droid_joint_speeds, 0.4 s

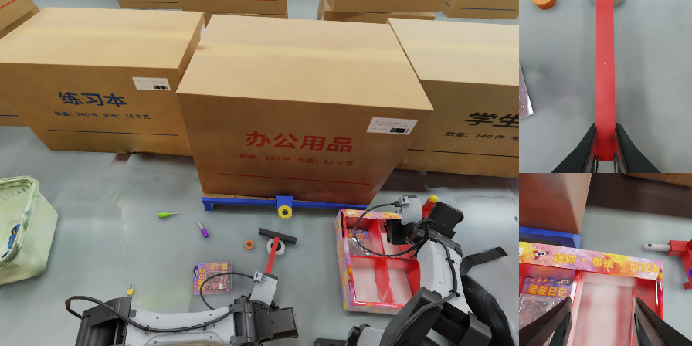R joints -33 81 53 -25 -20 -33, 334 -352 140, 67 -3 -75, 7 -99 10, 56. L joints -79 57 27 -48 -28 -63, 109 54 59, 50 -9 -86, -22 -97 -2, 16. Camera -57 55 863, 62 2 -79, 5 -100 1

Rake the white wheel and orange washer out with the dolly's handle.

[-0.20, 0.34, 0.38, -0.16, 0.03, -0.15, 0.43, 0.15, -0.31, -0.08, 0.03, 0.18, 0.51, 1.00]
